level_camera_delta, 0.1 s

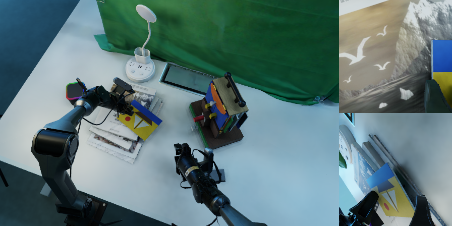R 32 936 272, -34 63 70, 2 75 -66, 48. L -171 965 473, 36 90 25, 77 -13 -63, 21. Camera 1020, 0 91 42, 100 0 0

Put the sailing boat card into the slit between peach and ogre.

R470498516508490494501 L505502496498501499499
